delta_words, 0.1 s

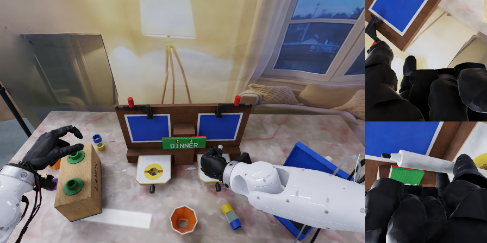R 120 589 405, 34 73 59, 87 -1 -49, 9, tips -8 -138 176, -7 -160 176, -18 -134 104, -4 -136 98, 14 -135 95. L -302 451 379, 92 -2 38, -38 0 92, 24, tips 11 137 194, 11 171 182, 1 131 108, 14 131 99, 30 132 94. Camera 723, 0 70 71, 100 0 0

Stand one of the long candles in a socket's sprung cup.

R down 9 near 1 tipaway 0 close 9 L right 0 tipaway 0 open 1t500500500i500499500
